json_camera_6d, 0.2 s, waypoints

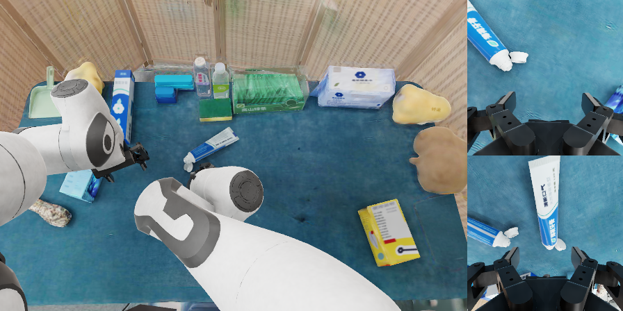R -125 86 762, -45 8 89, -48 82 -32, 68. L -305 51 818, 4 56 83, -91 36 -21, 85. Camera 866, 1 -35 -94
{"right": {"position": [-0.125, 0.086, 0.762], "rotation": [0.752, 0.571, 0.329, -0.481, 0.817, -0.319], "gripper": 0.068}, "left": {"position": [-0.305, 0.051, 0.818], "rotation": [0.416, 0.747, -0.518, -0.909, 0.364, -0.205], "gripper": 0.085}}

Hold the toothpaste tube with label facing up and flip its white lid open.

{"done": true}
